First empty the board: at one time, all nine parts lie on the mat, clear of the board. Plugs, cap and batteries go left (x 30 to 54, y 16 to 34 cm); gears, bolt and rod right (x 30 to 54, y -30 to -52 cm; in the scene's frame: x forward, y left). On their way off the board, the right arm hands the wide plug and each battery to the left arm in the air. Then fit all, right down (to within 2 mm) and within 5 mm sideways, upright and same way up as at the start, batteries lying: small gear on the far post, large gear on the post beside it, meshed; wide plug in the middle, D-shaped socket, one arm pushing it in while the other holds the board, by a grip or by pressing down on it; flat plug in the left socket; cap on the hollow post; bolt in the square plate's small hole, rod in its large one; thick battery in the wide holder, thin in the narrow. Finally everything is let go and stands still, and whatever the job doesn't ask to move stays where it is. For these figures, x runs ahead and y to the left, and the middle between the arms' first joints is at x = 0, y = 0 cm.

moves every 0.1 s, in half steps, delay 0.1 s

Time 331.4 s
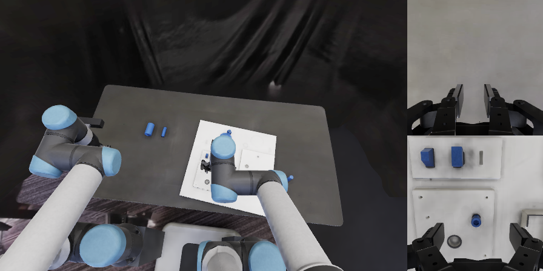C564 R519725316500600500597500478073 L403706328501600500600499491025

R499496504
R499496504
R499496504
R499496504
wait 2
R496496507500496500500
R487490524500488500500
R474484548500474500500
R457478573500458500500
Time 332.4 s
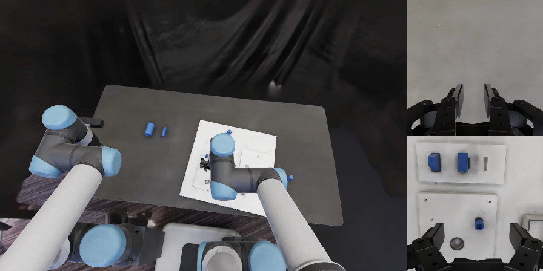C564 R518724319500600501598500482073 L403706328501600500600499491025

R441476592500444500500
R422478607498436498500
R403482618498428498500
R384488622498422498500
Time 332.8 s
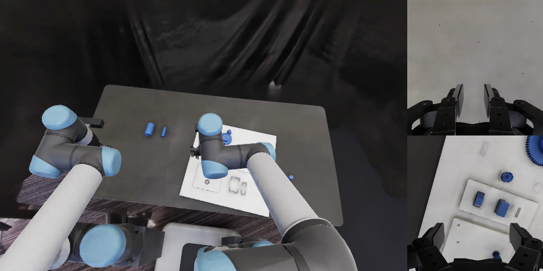C564 R507719336500600501599500516073 L403706328501600500600499491025

R369496619498416500500
R354506612498414500500
R344514600498416500500
R338524586498418500500
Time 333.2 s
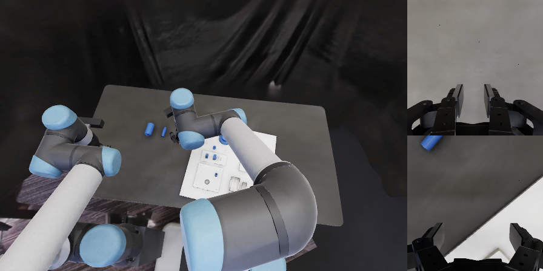C564 R483718357500600501578500563073 L403706328501600500600499491025

R340530568498422500500
R349536554498428500500
R362536536498438500500
R383536524498448500500
